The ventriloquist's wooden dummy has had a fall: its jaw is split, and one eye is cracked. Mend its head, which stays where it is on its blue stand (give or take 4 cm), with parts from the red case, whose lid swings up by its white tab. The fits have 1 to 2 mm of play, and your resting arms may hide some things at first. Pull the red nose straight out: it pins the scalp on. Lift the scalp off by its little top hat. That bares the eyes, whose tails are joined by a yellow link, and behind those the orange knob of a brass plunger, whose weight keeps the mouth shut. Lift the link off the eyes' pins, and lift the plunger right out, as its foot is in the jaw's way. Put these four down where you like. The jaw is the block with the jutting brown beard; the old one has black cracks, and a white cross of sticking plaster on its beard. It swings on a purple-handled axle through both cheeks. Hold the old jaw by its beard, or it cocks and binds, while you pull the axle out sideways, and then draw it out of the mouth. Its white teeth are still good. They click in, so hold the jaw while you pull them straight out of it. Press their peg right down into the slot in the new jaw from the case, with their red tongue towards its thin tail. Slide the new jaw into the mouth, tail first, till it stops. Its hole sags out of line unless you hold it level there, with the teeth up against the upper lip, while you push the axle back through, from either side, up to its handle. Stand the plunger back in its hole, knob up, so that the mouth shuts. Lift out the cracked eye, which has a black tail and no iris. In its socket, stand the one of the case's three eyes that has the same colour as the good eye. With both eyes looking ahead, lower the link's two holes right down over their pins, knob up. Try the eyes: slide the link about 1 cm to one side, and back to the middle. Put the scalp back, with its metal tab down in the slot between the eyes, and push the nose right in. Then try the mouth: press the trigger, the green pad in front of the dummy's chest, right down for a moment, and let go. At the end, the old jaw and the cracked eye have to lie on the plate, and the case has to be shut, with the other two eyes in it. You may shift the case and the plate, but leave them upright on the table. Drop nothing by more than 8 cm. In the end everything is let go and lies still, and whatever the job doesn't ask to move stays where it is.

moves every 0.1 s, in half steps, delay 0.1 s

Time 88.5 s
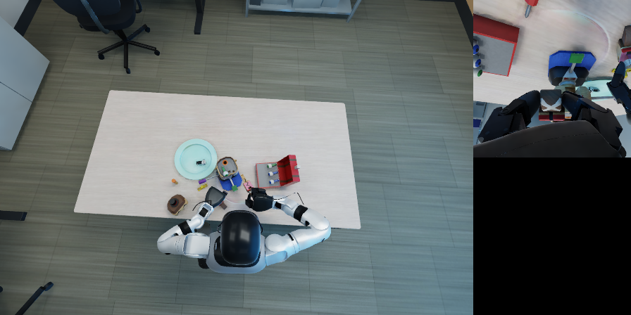C571 R524744290467569564411500454023e581699252 L483765285502600505572495569030e434727239

L494512494493500504490
L494512494493500504490
L494512494493498504490
L494512494495498503490
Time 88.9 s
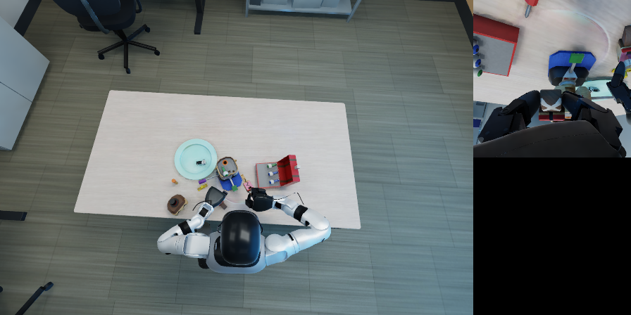C571 R524744290467569564411500454023e581699252 L483765285502600505572496569030e434727239

L494512494495500503490
L494500494495500503490
L494488494495500503490
L494488494494498502490
L497490499
hold
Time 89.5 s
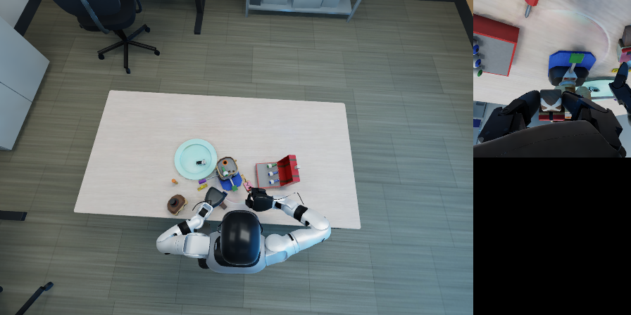C571 R524744290467569564411500454023e581699252 L482764284500600503573498569030e433726239

hold
hold
hold
hold
